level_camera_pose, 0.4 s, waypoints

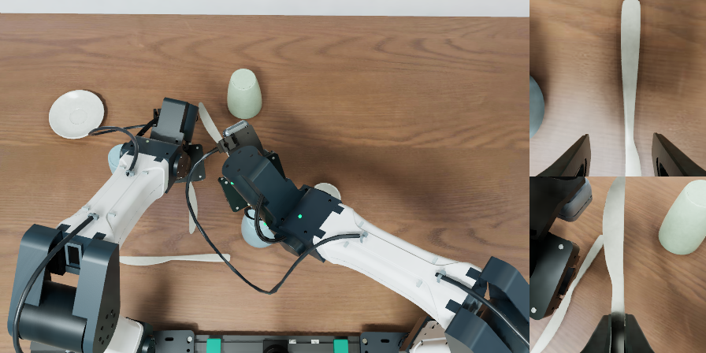R -40 732 286, -39 64 66, 87 3 50, 10. L -154 837 319, -4 94 33, 99 1 11, 39. Camera 899, 1 94 34, 100 -1 0
R490683321461564566587503550010 L462709330496594533599501511039

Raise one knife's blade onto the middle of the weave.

R490683322461564566587502550000 L462710331496594534599500510038
